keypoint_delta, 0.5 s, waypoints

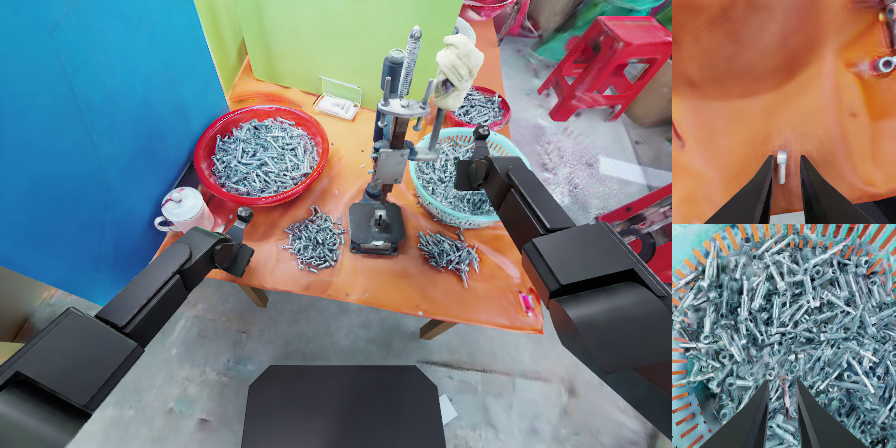R 317 589 468, 0 83 55, 100 0 -1, 20. L -220 656 277, 11 96 25, 91 1 -41, 20. Base. Camera 674, 0 87 50, 100 0 0

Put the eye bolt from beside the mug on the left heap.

R500500500496500500505500500 L500505499505501496496501500 B500500500
